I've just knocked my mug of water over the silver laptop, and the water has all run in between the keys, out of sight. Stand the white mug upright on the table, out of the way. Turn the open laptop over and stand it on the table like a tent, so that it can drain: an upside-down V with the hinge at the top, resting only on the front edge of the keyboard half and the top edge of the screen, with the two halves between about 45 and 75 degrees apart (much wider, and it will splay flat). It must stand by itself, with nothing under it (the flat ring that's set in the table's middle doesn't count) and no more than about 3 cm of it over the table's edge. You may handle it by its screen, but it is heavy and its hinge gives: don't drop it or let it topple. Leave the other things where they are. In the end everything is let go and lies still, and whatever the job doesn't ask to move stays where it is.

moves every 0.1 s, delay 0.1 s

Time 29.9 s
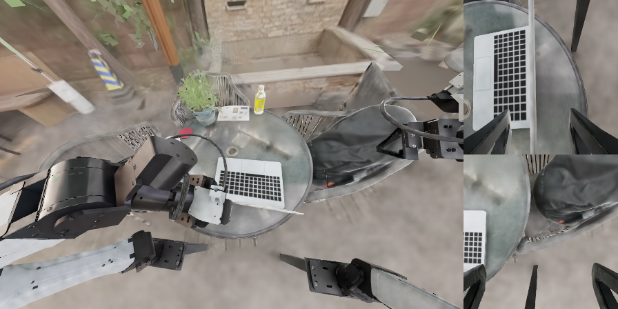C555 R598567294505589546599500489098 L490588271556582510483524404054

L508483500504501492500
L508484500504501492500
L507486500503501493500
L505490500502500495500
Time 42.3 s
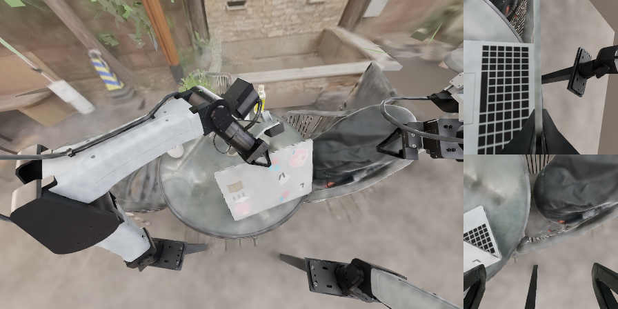C555 R598567294505589546599500489098 L527585297567571480530448420004

L515479555517463497497
L514479559518462498497
L513479564519460498497
L511478568520458498497
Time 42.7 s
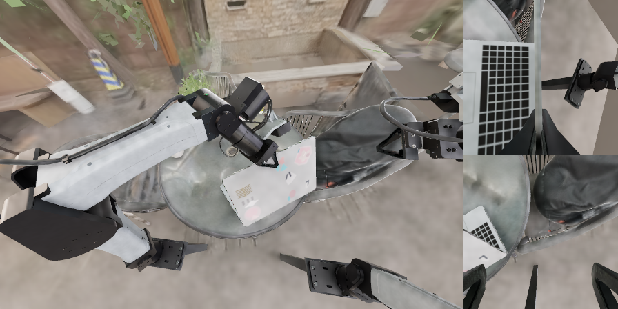C555 R598567294505589546599500489098 L531584296568572485539448424004

L511477572520457498497
L509476577521455498497
R497501505504505495460 L508475581521453498497
R494501510509511490460 L508476584522453498497
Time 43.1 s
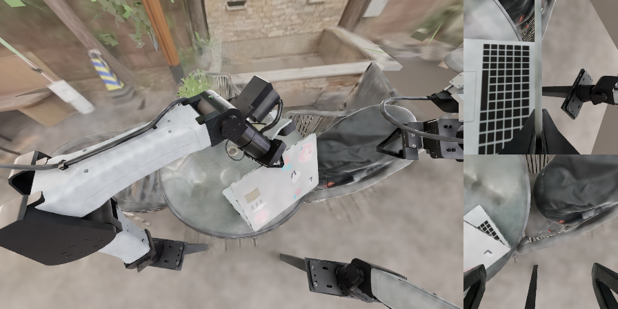C555 R598567295506589545599499489079 L535582296567574494551448431005

R489499515517518487480 L508478586523453499496
R490490518526524486500 L508480588523452499496
R490482520536529489500 L505480591524452500496
R488477522543532494500 L502481594525451500496
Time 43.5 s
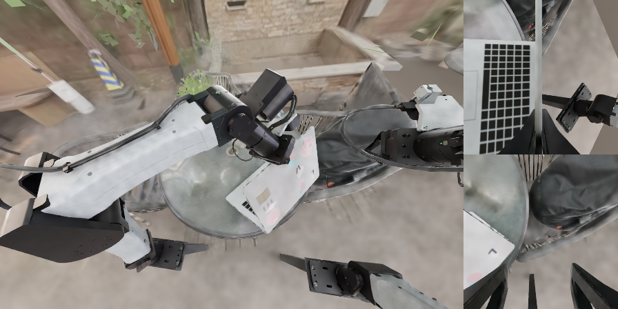C555 R589571297521581555597489479059 L539580297565576502562448441005

R484475518547531501500 L498481596526450500496
R481473514550530508500 L495482598527449501496
R477475506551527516500 L492481600528448502496
R473478500551524522500 L488479601528448502496
